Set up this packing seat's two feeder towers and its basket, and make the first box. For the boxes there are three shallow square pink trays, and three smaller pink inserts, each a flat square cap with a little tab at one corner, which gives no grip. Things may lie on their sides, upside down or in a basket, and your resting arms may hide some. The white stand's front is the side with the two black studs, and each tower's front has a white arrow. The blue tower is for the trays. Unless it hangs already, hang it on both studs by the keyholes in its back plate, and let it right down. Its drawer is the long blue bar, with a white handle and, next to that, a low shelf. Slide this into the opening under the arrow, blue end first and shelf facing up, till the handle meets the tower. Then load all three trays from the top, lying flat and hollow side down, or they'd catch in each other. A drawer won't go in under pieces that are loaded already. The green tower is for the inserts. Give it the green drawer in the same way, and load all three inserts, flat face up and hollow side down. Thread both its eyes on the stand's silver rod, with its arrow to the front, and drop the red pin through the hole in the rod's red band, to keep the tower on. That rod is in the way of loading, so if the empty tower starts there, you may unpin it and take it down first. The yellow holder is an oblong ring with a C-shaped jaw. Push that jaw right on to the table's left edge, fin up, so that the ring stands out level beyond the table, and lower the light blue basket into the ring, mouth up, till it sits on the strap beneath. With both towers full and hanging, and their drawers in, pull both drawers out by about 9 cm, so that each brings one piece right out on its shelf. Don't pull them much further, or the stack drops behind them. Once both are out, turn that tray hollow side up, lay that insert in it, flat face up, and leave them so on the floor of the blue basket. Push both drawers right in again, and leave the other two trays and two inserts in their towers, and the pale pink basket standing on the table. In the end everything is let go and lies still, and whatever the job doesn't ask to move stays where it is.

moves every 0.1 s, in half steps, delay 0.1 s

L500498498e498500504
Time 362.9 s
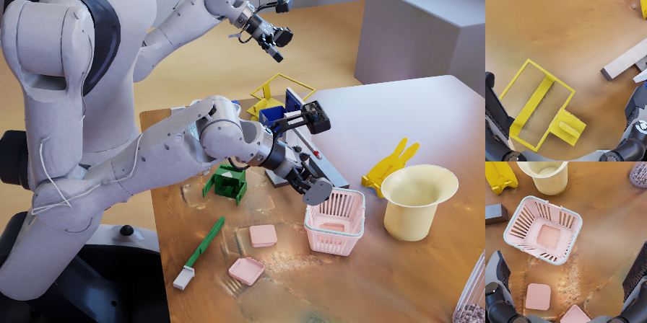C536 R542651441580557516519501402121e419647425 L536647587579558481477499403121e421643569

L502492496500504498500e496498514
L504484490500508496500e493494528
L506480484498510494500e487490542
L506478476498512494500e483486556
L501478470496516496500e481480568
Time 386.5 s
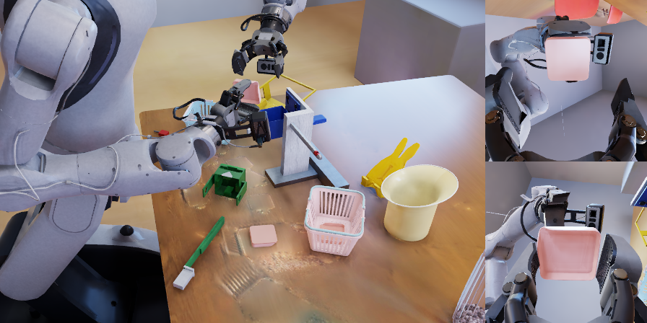C536 R507632501560475576518597518063e393641431 L508629512469549419592493461095e478541585

hold
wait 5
L492510480498498500500
L485518464
L483516468498500502500
L487514474
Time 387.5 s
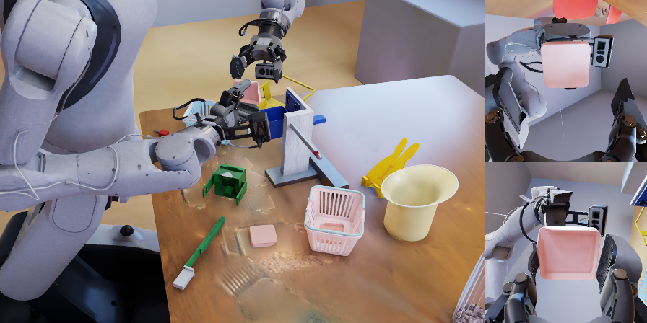C536 R506633501560475576517597518063e393641431 L506631507469549418592493461095e479542584

L490514476
L488514476
L490512480
L492510484498498502500
L494504492
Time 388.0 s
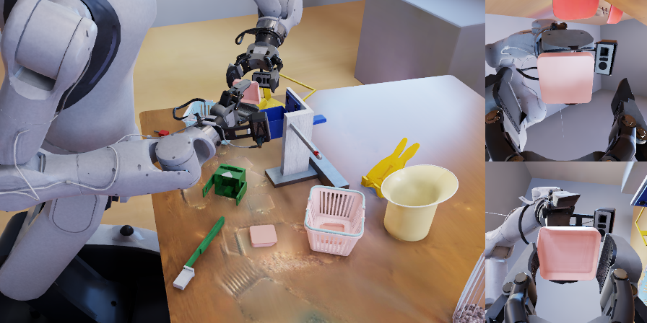C536 R506633501560475576517597518063e393641431 L505634502470548418592493462095e481544582

L494504494
L496506490
L494508488
L494508488
L496504492
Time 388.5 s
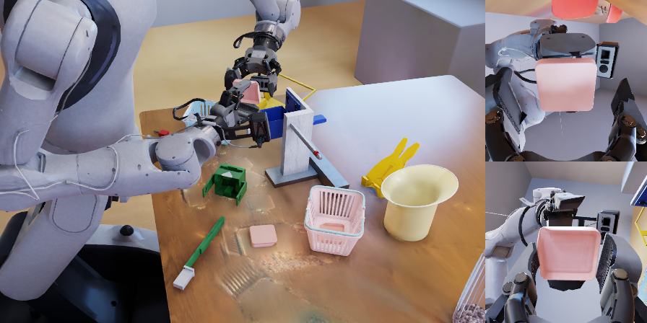C536 R506633501560475576517597518063e393641431 L504636500470547417592493462095e482544581

L498502496
hold
L498500498500500500460
L498500498500500500460
L498500500500500500461
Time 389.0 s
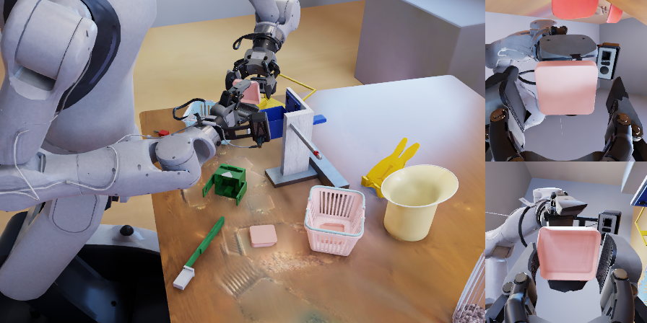C536 R507633501561475576517597518063e393641431 L503636499469547417592493462065e482545581

L500500500500500500481
L500500500500500500482
L500500500500500500482
L500500500500500500482
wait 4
R500500500500500500516
R500500500500500500516
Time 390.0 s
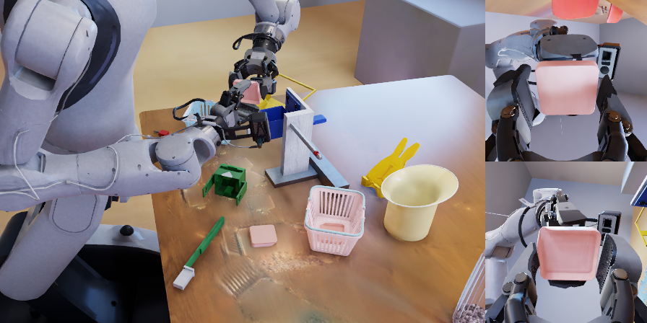C536 R507633501561475576517597518065e393641431 L503636499469547417592494462064e482545581

R500500500500500500513
hold
hold
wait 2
R482506476
R463514455
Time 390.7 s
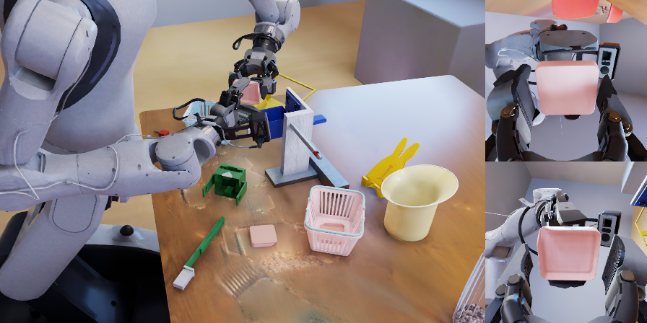C536 R505632499560474576518597519077e392640428 L503636499469547417592494462064e482545580

R481526430486500504500
R504530418474498509500
R540522411464498509500 L508512516512508488490
R564520415456496511500 L517524532524514476490
R578510414452496511500 L529530543533520467490
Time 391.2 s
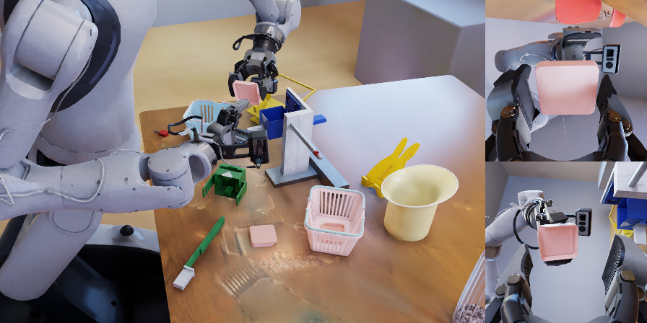C536 R509640481560498580507600497077e394638416 L505638502469556423590490457064e482542579

R580508414452496509500 L531532549537522463490
R582510414452496509500e599502434 L533532551539524461490
R584516414450498509500e607494434 L529532551539524463490
R584524424448498511500 L527532551539524463490
R581534434444496513500 L527532551537524463490
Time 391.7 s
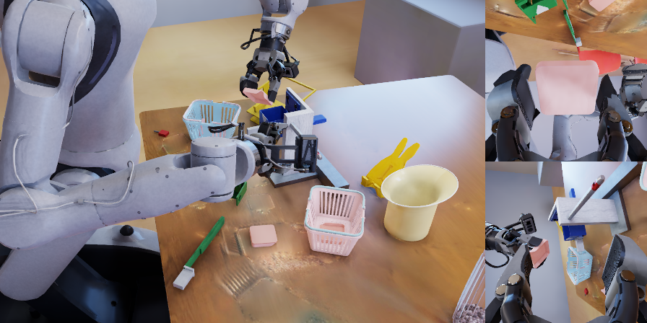C536 R528647461555539574496590456077e418637400 L512648515480586453573481434064e479534570

R573544451442494515500 L527532551537524463490
R567550463442494515500 L527534553539524463490
R558560481442494515500 L527534553539524463490
R554564491442496515500 L525532552539524463490
R546568507444494515500 L525532552539524465490
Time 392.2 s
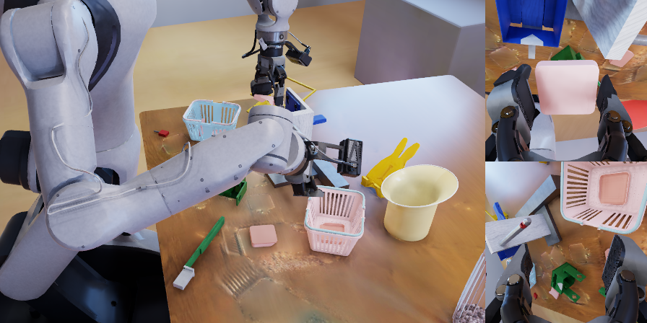C536 R542663453542579545486555417077e445629393 L520656528507599488551486415064e478529560

R542572517444494515500 L525532552539524465490
R537578529446494515500e605484568 L521528546533520469490
R535580535446494515500e602484588 L513526538528518477490
R529568537454494515500 L504516522516510490490
R527554531462496513500 L496506508
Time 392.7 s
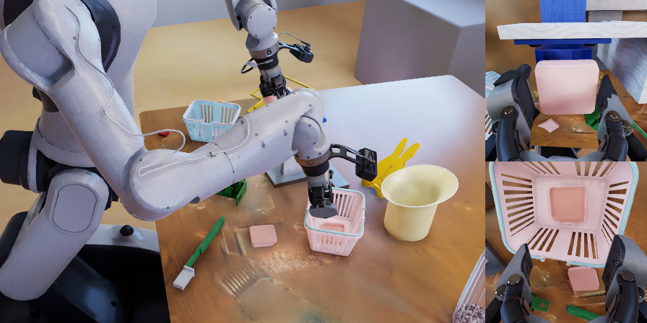C536 R550684458528596504486508401077e468624404 L526662538529595510535499406064e478530550

R518526518480498506500 L498500502
R508506510
R504496500
R502498498
hold
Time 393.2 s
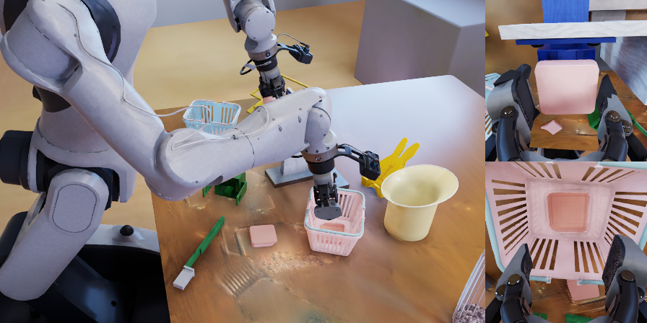C536 R552688460525597496487499401077e475622414 L525662538529595510535499406064e479531549

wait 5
R508522500 L500516500
R514544500 L502530500498500500490
R512560502 L500534500
R510558502 L500524500
R504540502 L502514500
R502532502 L502506498
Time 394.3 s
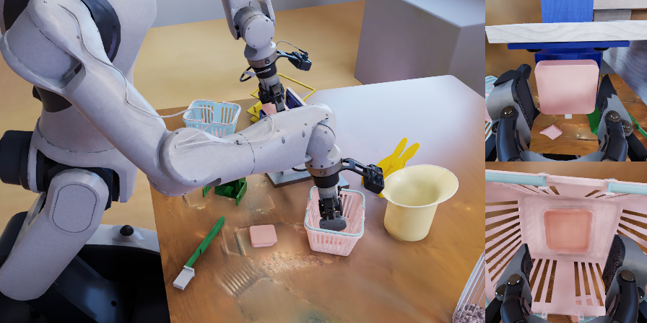C536 R556698459526597496487499401077e475625419 L525668538529595510535499406064e481534549

R504530502
R504530502e493514526
R502524502e492514524
R498522506
R498514504
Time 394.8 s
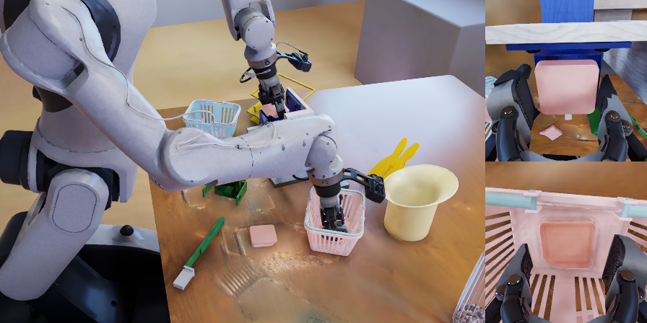C536 R557704459526597496487499401077e474627423 L525668538529595510535499406064e481535549

R500512502 Le502502510
R500514502 Le502502510
R500516502
R500516504
R498512506
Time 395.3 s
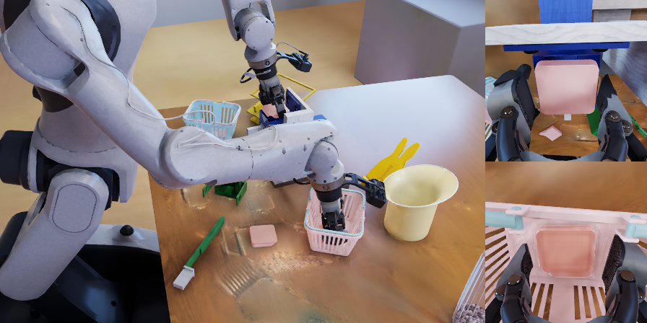C536 R558707458526596496486499401077e474627425 L525668538529595510535499406064e481535550

R496506508
R494504508
R494504508500500500467 L500500500500500500514
R494504508500500500467 L500500500500500500513
R494504508500498500478 L500500500500500500511
